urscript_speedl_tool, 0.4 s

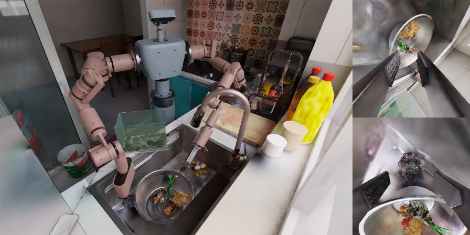R -232 810 523, -2 100 5, 7 -5 100, 79. L 66 703 644, -52 65 -56, -1 -66 -75, 30. Camera 706, 0 56 83, 100 0 0

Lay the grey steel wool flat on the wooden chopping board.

speedl(in_tool([-0.008, -0.009, 0.056, 0.02, -0.05, 0.06]), a=5) # right
rq_move(6) # right
speedl(in_tool([0.000, 0.000, 0.000, 0.00, 0.00, 0.00]), a=5) # left
rq_move(164) # left
